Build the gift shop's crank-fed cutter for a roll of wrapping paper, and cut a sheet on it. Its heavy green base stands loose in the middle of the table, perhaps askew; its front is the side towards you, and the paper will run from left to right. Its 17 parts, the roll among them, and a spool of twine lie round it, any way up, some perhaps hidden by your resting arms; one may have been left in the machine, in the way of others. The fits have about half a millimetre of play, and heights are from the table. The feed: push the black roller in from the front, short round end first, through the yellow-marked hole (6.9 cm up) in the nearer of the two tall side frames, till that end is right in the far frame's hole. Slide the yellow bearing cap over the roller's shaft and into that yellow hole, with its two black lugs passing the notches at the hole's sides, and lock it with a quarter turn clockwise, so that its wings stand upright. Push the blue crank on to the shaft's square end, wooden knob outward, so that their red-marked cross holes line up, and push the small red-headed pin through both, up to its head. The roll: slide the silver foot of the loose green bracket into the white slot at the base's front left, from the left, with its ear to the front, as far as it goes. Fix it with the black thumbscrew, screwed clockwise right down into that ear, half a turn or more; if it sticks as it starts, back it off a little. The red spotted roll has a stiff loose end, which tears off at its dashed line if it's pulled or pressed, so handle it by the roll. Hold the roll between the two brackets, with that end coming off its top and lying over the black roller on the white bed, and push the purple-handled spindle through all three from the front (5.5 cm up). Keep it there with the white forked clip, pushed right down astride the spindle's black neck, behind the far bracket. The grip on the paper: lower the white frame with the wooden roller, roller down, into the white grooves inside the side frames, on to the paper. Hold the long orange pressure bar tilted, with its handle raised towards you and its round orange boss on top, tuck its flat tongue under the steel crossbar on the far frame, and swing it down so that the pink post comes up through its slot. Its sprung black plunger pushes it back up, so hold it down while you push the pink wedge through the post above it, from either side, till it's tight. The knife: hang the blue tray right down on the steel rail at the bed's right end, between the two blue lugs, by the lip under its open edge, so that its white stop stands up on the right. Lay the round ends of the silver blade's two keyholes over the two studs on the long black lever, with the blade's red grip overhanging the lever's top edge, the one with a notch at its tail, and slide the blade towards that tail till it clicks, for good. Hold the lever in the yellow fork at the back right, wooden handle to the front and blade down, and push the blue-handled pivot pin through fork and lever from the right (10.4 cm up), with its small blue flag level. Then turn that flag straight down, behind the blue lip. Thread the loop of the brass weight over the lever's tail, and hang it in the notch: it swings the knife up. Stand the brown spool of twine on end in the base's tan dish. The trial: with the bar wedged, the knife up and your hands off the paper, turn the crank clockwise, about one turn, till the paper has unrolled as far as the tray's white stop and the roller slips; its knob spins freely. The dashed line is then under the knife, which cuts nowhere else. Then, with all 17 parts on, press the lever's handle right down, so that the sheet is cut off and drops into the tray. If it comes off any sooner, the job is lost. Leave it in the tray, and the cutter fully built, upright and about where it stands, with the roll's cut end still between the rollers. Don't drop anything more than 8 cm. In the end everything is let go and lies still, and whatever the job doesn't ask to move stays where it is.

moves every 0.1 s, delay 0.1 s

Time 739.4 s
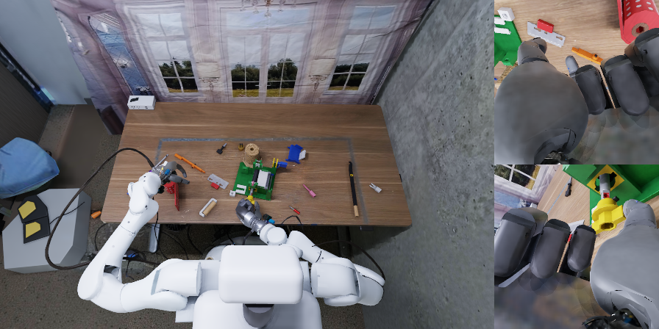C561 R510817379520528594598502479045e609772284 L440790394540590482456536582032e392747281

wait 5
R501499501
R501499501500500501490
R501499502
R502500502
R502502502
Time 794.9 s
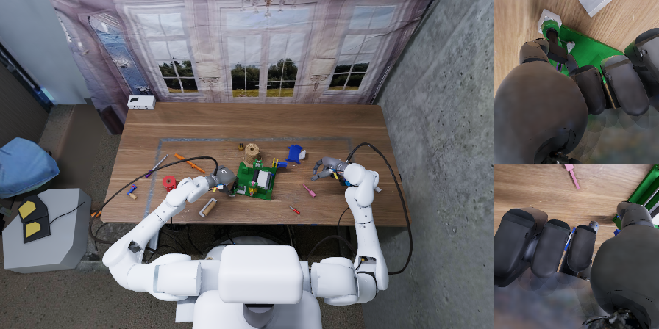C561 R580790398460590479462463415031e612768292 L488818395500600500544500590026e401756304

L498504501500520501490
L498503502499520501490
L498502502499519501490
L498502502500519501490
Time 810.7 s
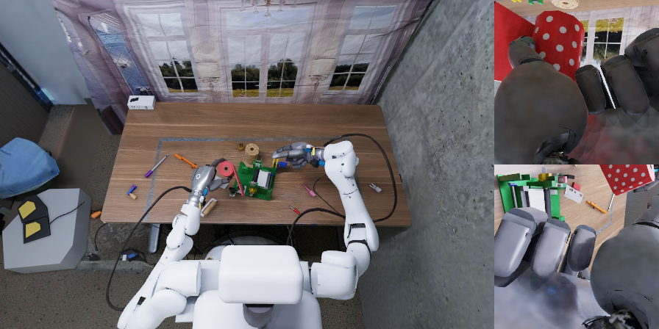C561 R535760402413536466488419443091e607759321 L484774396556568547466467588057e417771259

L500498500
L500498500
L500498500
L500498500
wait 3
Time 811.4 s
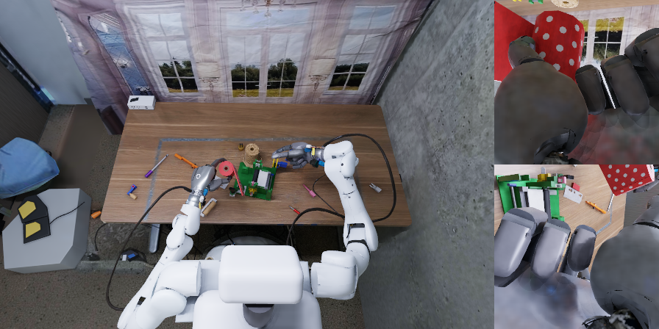C561 R535759402413536466488418443091e607759321 L484774396556568547466467588057e418772259

hold
R513501503503494498500 L514495499503498499490
R527502506506489495500 L528489499505497498490
R524494509504493498500 L549483495507498496490
R511485508501497503500 L558479494508497495490
R475486498495507505500 L554482493506499495490
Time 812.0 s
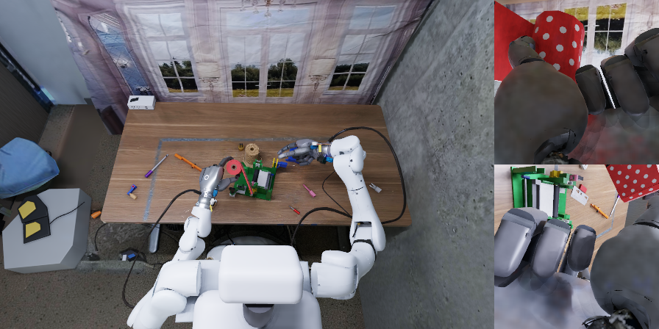C561 R541758404418538458494421439091e611755321 L498768396554561558459459582057e426776260

R451491492491513507500e520475503 L544487494504500496490
R455494488493510502500e536453503 L522495498
R467499491494510499500e539448502 L510500499
R464501487493510498500e529457506 L501502500
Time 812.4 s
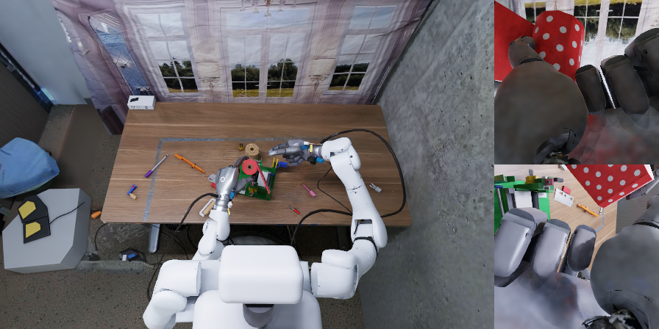C561 R531756404412531464493417444091e612752323 L508764394556557560458458580057e434780262

R471503485494508498500e520467505
R481503487494506497500e514476503
R491502491496504497500e509484502
R499500498
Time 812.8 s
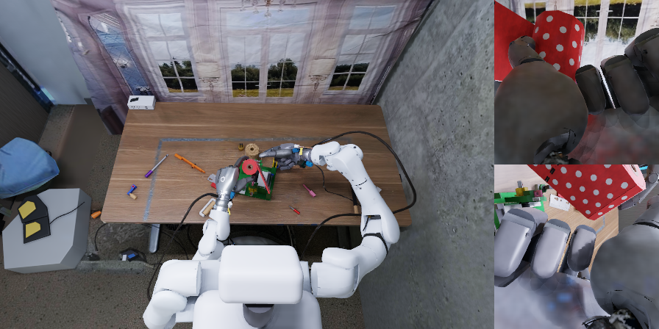C561 R522757400410530468489414450091e618744324 L508764394556557560458458580057e434780262

R502500501
R501500501
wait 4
R496500499501501501500
R492502498
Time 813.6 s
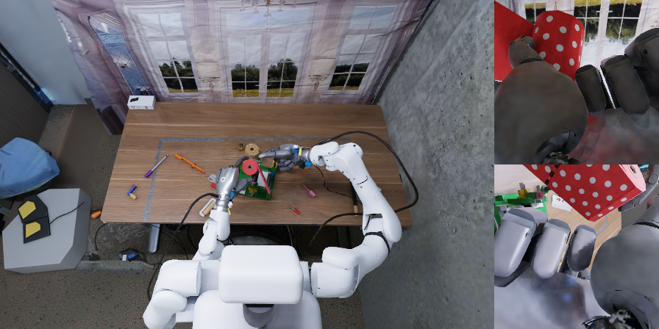C561 R522757400410532469487414450091e619742325 L509764394556557560458458580057e434780262

R485504494e501501498
R483505493e503497498
R488505495501500500500
R490503496
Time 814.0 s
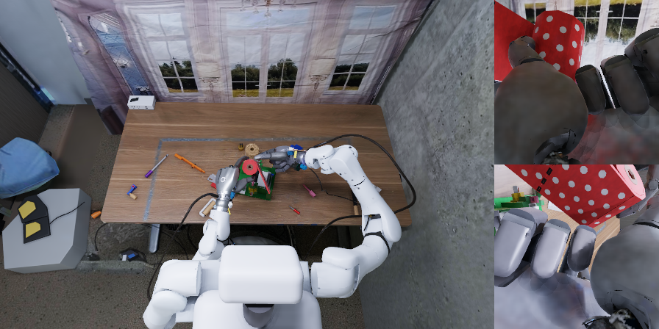C561 R517758399410531470488415450091e618743324 L509764394556557560458458580057e434780262

R490503496e506493499
R490502495e508488499
R494504497
R495502498
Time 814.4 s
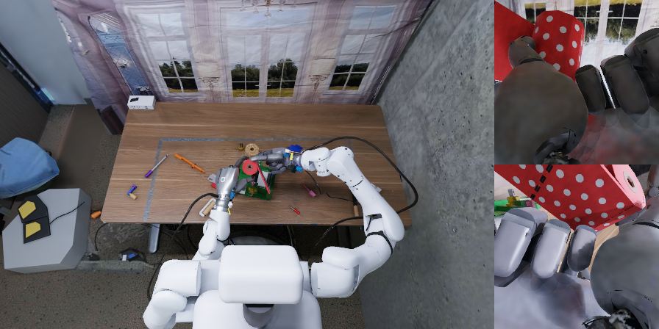C561 R514759398409531471488415449091e620741324 L509764394556557560458458580057e434780262

R494501497e506489500
R492500496e508486500
R495502497
R497502498500500500460
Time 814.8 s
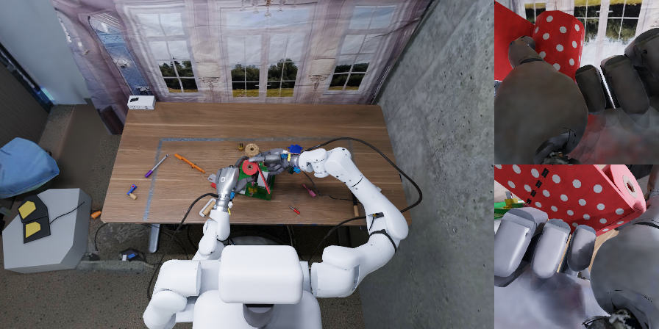C561 R512760397409531471488415449091e621738324 L509764394556557560458458580057e434780262

R498500499500500500460
R499500499500500500460
R499500499500500500460
R499500499500500500460
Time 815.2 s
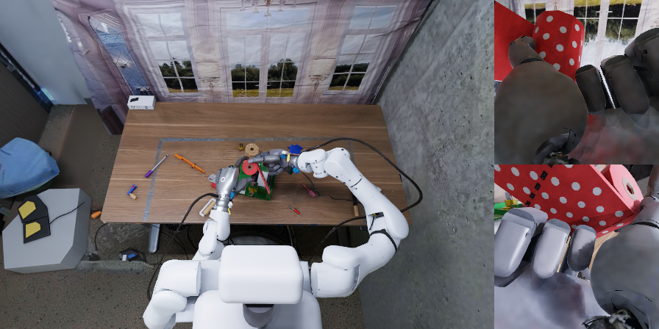C561 R512760397409530471488415449078e621738325 L509765394556557560458458580057e434780262

hold
hold
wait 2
R499500499502498501490
R500500500503497502490
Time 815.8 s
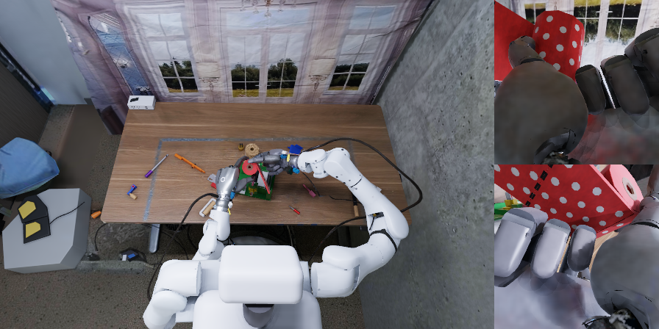C561 R511760397409530471488415449078e622737324 L508765394556557560458458580057e434780262

hold
Re504495497
Re503495498
hold
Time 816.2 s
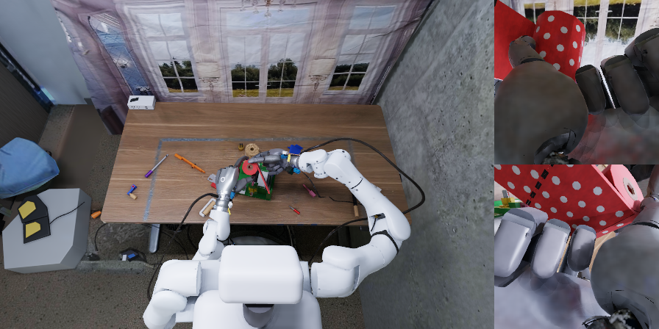C561 R512760397409529469490416447078e622737323 L508765394556557560458458580057e434780262

hold
hold
L500500500500500500515
L500500500500500500515
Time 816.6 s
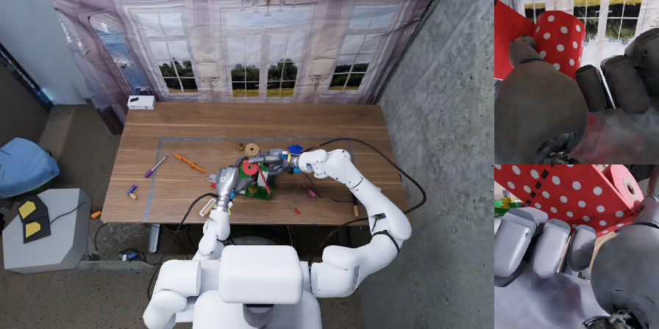C561 R512760397410530469490416447078e623737323 L508765394556557560458458580057e434780262

L500500500500500500514
hold
hold
hold
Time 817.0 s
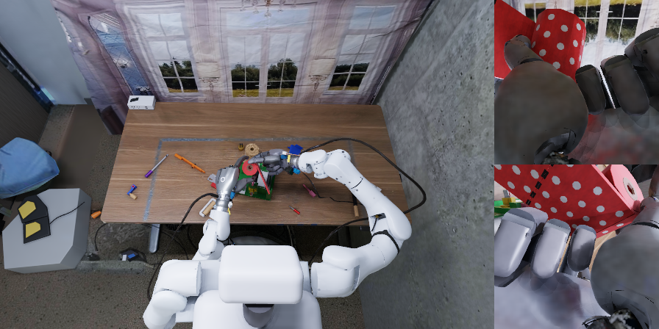C561 R511761397410530469490416447078e623737323 L509764394556557560458458580066e434780261

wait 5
L496496496
L492491491
L485484484
L480481480
L464481478497497501500
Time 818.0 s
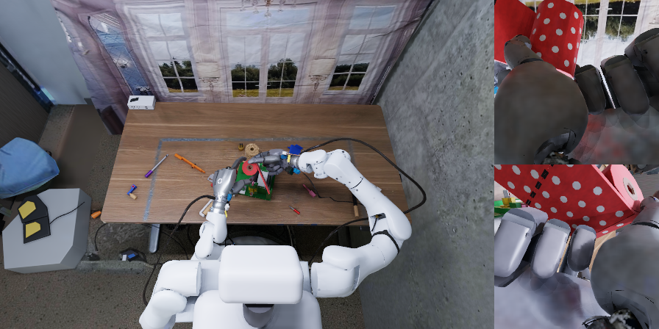C561 R512760397410530469490416447078e623737323 L505760390556557560458458580066e431778257

L452482478495495502500
L436494489492492503491
L427506499489490503491
L422517508488489504491
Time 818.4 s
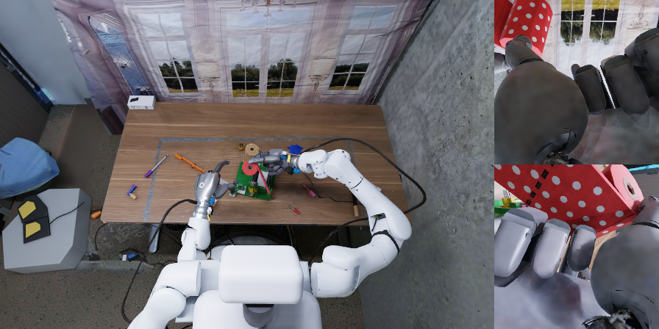C561 R512760397410530469490416447078e623737323 L486757384552564557453465581062e423770247

L423518512490490505500e485486493
L423522516490489505495e486491500
L423526517489489505500
L426528518489490504495
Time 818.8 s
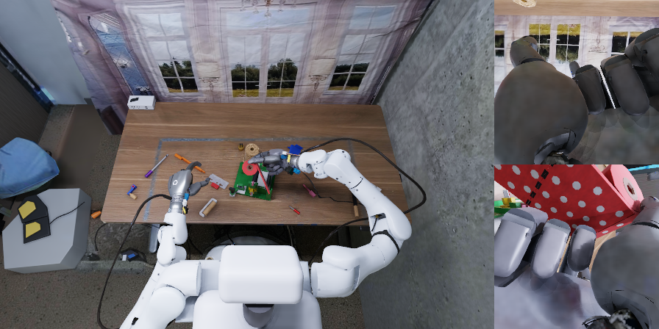C561 R512760397410530469490416447078e623737323 L458766389541575552444476580052e418765245

L427528520490490505500
L428530521490490505495
L430531521489490504500
L430533522489490503495
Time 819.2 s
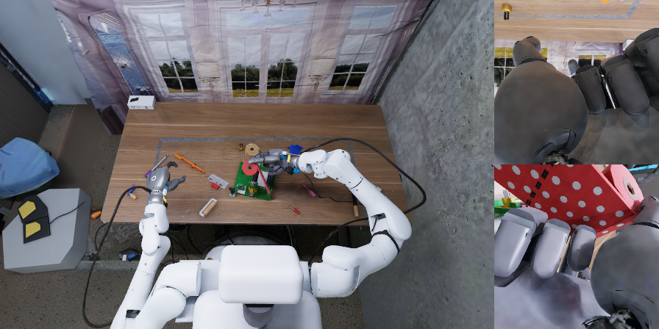C561 R512760397410530469490416447078e623737323 L428780397530586542435486574044e412765252

L432533522490491503500
L433536522490491503495
L435538523489491503500
L439541523489491503500
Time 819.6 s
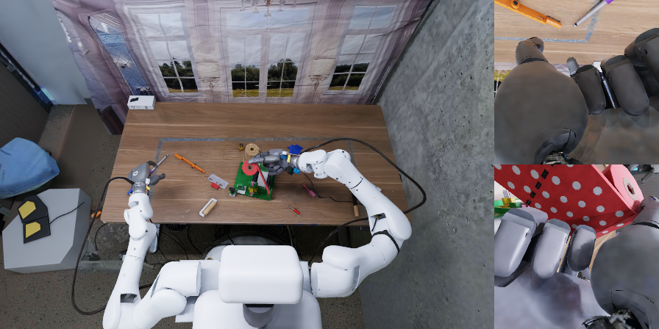C561 R512760397410530469490416447078e623737323 L406792405522592534428492569037e407764263

L441544523489490503500
L448548522489491503500
L455548521490492503500
L472541516494495501500
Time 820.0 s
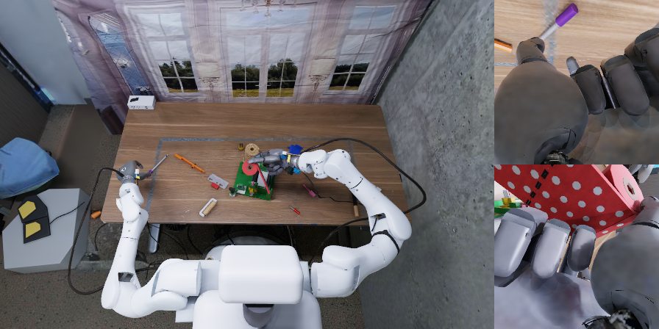C561 R512760397410530469490416447078e623737323 L384810414515596522420498560036e403763278

L486533512497498500500
L495519506e500500510
L498508501
L498500500
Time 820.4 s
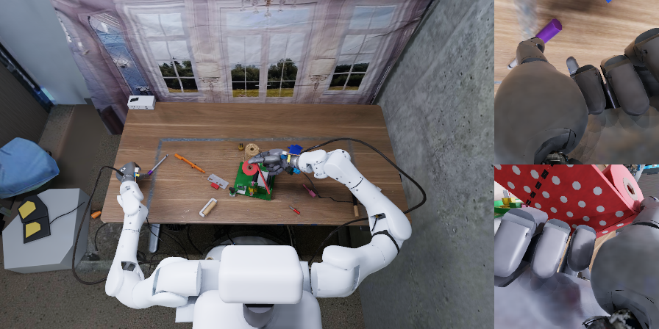C561 R512760397410530469490416447078e623737323 L379821418514597518418501558036e404764285

L498499500
L498499500
L498499500
L498499500
L498499500
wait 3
L500507502500499501500
L501514504
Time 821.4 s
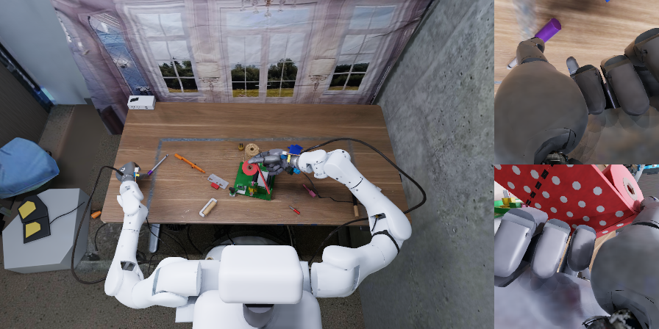C561 R512760397410530469490416447078e623737323 L379821418513597518418500557036e404764286

L504519504
L505519503499499499500
L504515503
L503512503
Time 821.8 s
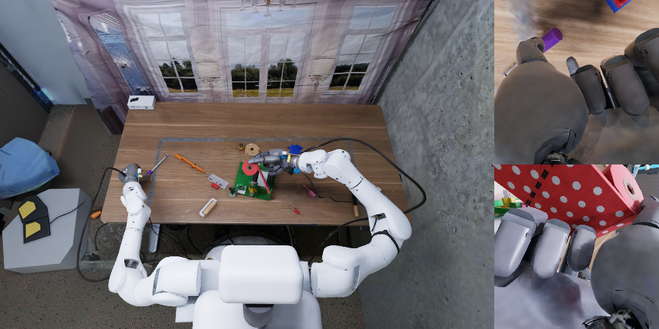C561 R512760397410530469490416447078e623737323 L379827419513598518417500556036e406766288

L502510502
L503506501
L503505501
L503506502
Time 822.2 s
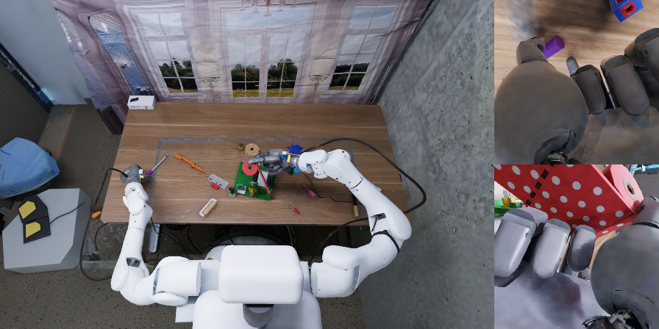C561 R512760397410530469490416447078e623737323 L379830420513598518417500556036e407767289

L503509502
L503509501
L502505501500500500465
L502502501500500500465
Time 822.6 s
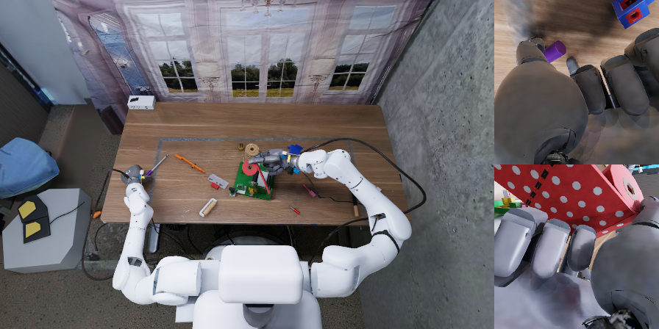C561 R512760397410530469490416447078e623737323 L380832420512598518417500556025e408767290

L502501501500500500489
L501501500500500500489
L501501500500500500489
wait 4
R498503501503498496490 L501494500
R497505503506496491490 L501487500
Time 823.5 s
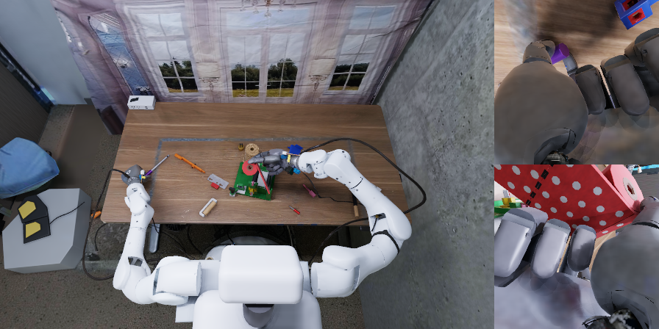C561 R512761397410531469490416446078e622736324 L380833421512598518417500556014e408767290

R493509505510492484490 L507472493503500496490
R489511506513490479490e485474533 L511460485505500492490
R487513508515488476490e481468537 L525465467507499484490
R488515509516488474490 L537474455509497478490
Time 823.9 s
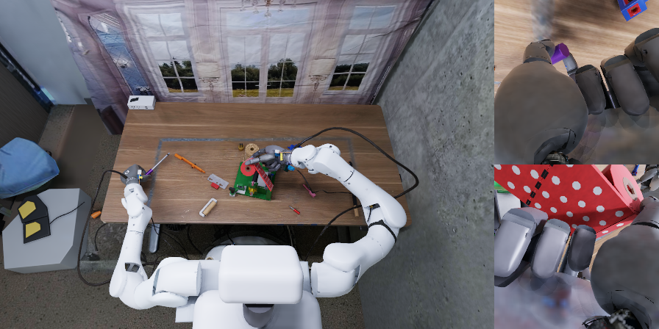C561 R509766401426559467475431431078e616729335 L386820415525594524417508555014e408768279

R487518509516488475490 L546487447507496475490
R485519508515487475490e470466533 L547490447504496475490
R487523508515487474490e466461532 L547491450501496476490
R490523512516488474490 L549493451499495477490
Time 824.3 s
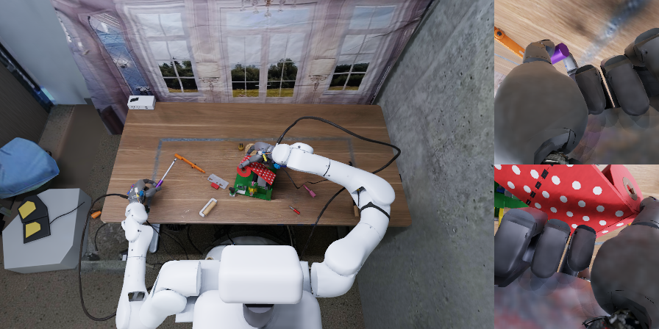C561 R504774405457586473469458415078e604719348 L406818394555578530422535552014e417771258

R491526512516489474490 L552496454496495478490
R490530510516489474490 L555497455494496478490
R492532509515489475490 L557498458492498478490e519495472
R496532510514490477490 L557499459489498479490e516494477
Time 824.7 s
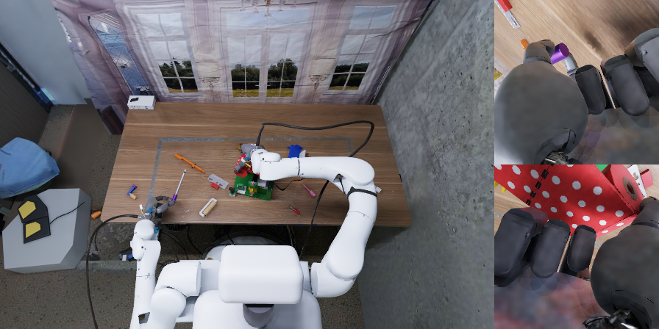C561 R499785409492599489473487405078e588709357 L427818376576559528435563542014e428772245

R499529508509493484490 L558500461486499480490
R501527505505496490490 L563500463485500480490
R502516504503499495490e485494502 L565501468484502482490
R501507501e490488501 L567502471483503482490
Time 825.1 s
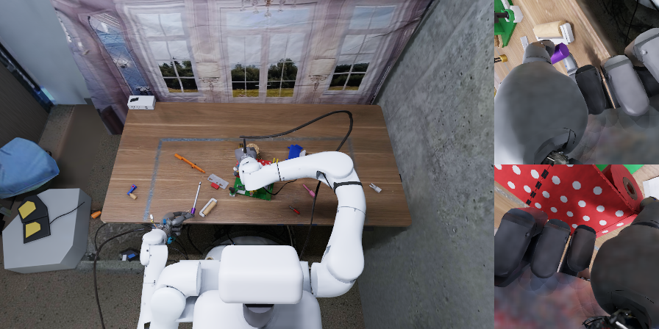C561 R499794411507600497478499402078e576704360 L447819361588544520452584527014e432771242

R501499503 L570501478483505483490
R501497505 L570500482483506485490
R501499501 L540501492489504493490e446485525
Re494484499 L539504499491502498490e460493529
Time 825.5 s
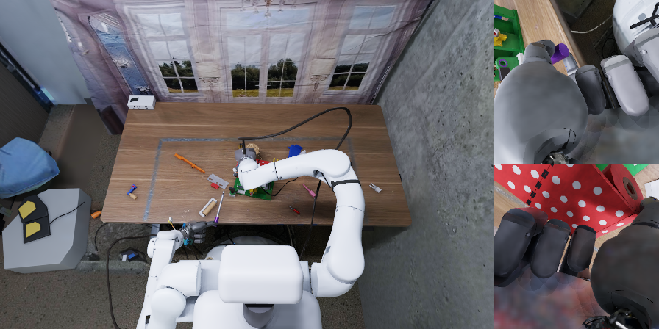C561 R499795412509600498478500402078e574701360 L472820353596527507473595512014e429773247

Re493480499 L553504504493501498490e482505534
R502497504 L549502513495501499490e494512537
R502497505 L537501520e500514538
L514501517
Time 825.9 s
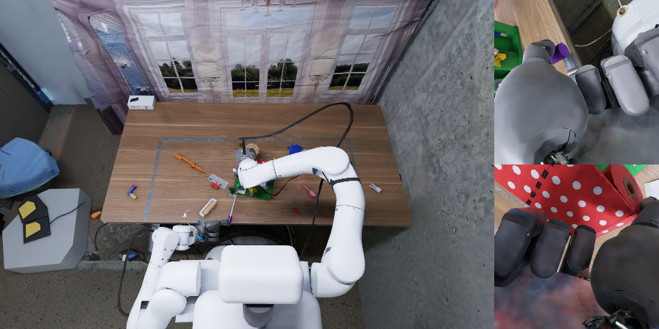C561 R499795412509600498478500402078e572697360 L487821356597525505474597504014e422774257

Re496491499 L503500507
Re497492499
R501499502
R501499502
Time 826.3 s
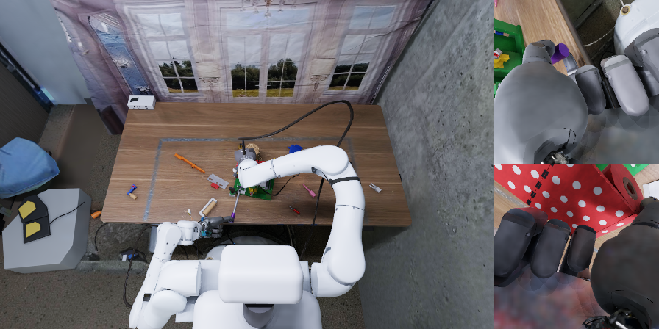C561 R499795411509600498478500402078e571695360 L489821359597526504474596505014e423776262

hold
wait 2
R501506501
R501513501
R501518500
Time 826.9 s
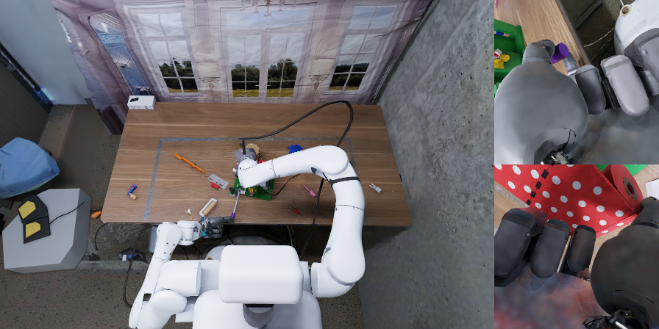C561 R499796412509600499478501402078e571695360 L489821358597526504474596505014e423776262

R501518498e490497500
R500512499e489490499
R502507502
R502505505
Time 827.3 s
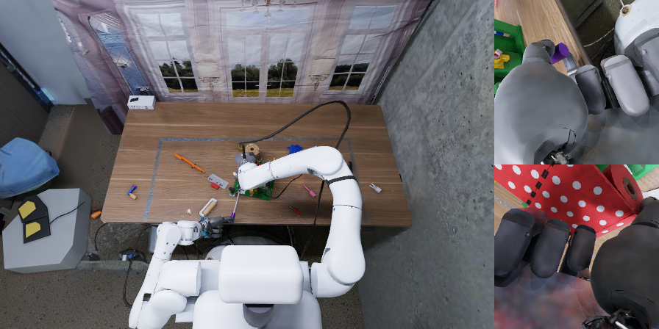C561 R499802411509600498478500402078e568696360 L489821358597526504474596505014e423776262

R501509500
R500508499e492496499
R500507499e491494499
R501504502
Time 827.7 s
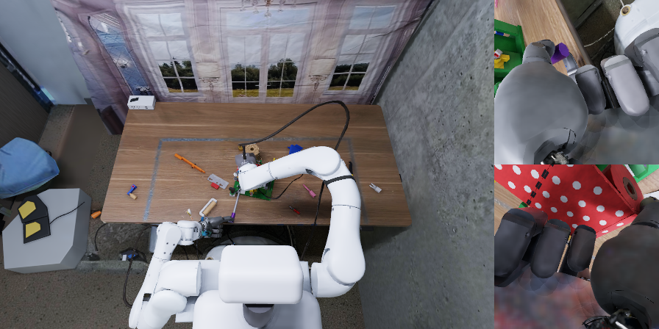C561 R499805411509600498478499402078e567696360 L489821359597526504474596505014e423776262

R501504503
R500506500
R499505499
R500503500e496498500
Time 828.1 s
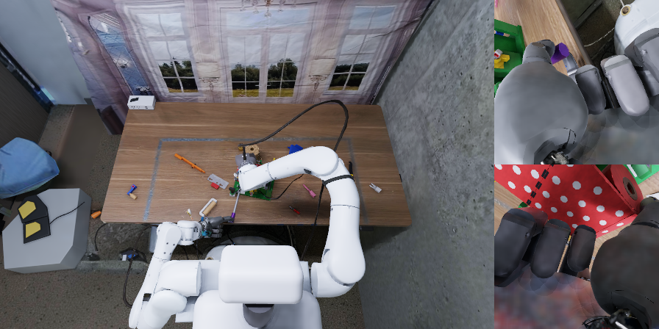C561 R500806412509600498478500402078e566695360 L489821359597526504474596505014e423776262

Re496497499
hold
hold
hold
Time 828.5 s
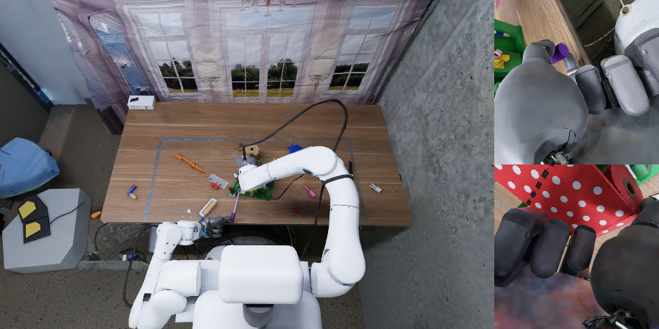C561 R500807412509600498478500402078e565695360 L489821359597526504474596505014e423776262

hold
R499501500
R498502499
R499504499
R500505499
R500505499
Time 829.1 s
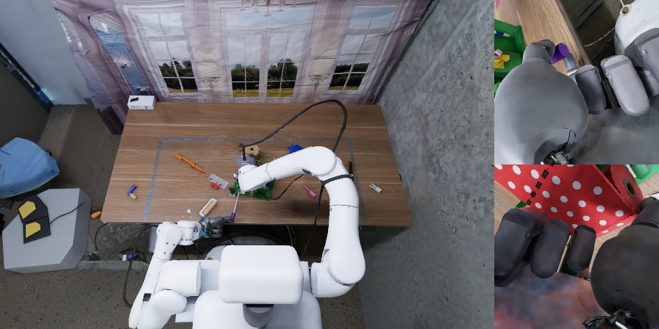C561 R499807412509600498478500402078e564695360 L489821359597526504474596505014e423776262

R499505499e494499499
R499507499e493500500
R501508500
R501506501
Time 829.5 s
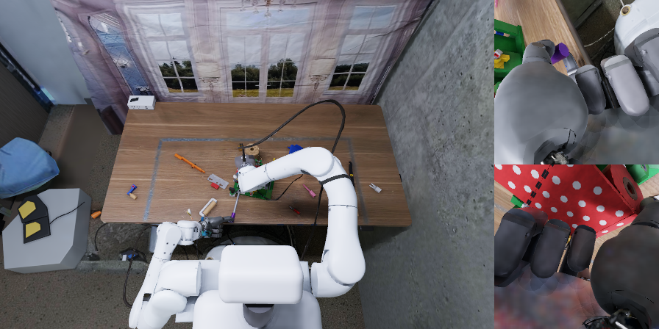C561 R499809412509600498478500402078e563696360 L489821359597526504474596505014e423776262

R501508499
R500508499
R500507499
R500507499
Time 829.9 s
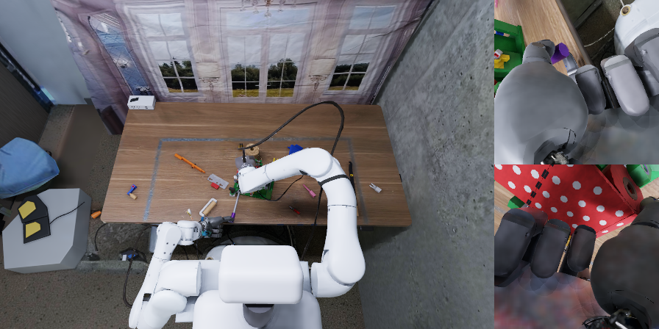C561 R499812412509600498478500402078e563697360 L489821359597526504474596505014e423776262

R500508500
R500508499
R500506499
R500505499
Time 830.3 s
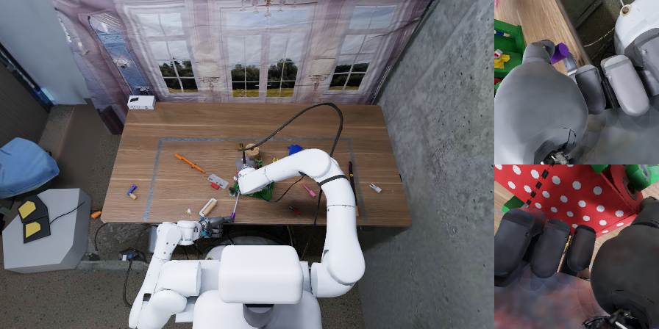C561 R499814412509600498478500402078e562699360 L489821359597526504474596505014e423776262

R500505500
R500506500
R500506499
R500506499
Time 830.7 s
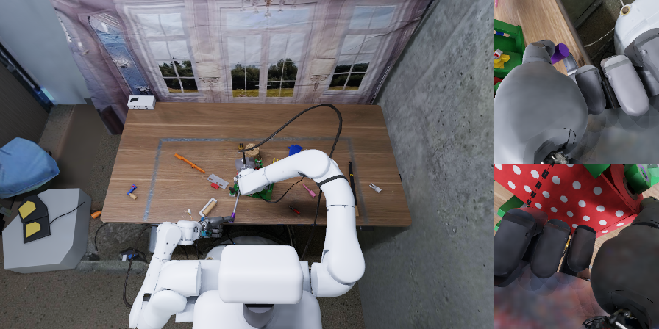C561 R499815412509600498478500402078e562700360 L489821359597526504474596505014e423776262

R500505499
R500505500
R500504500
R500504499
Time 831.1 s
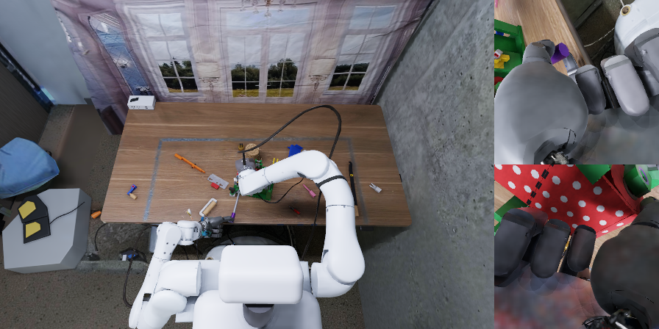C561 R499817412509600498478500402078e562701360 L489821359597526504474596505014e423776262

R500503499
R500503499
R500502500
hold
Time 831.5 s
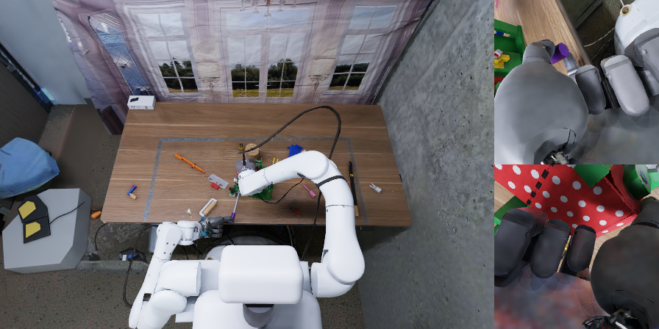C561 R499818412509600498478500402078e562702360 L489821359597526504474596505014e423776263

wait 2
L500500501
R500501500499501500490 L500500502498500501490
L500500502496499501490
L499501502496499501490e491498513
L499502502e487494509
L499503503
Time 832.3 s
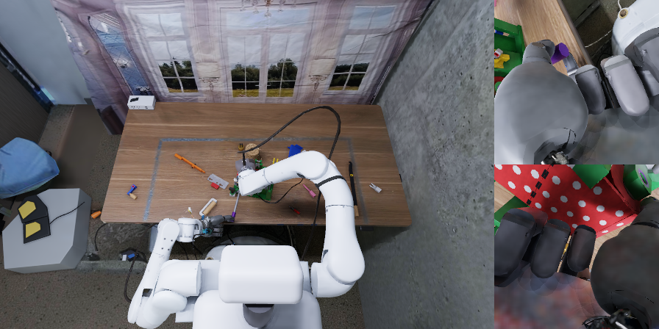C561 R499818412509600497478500403078e561702360 L490820359596526504474596501014e421776266

L500502503
L501501503e484491507
L500501502e483490505
L499503500
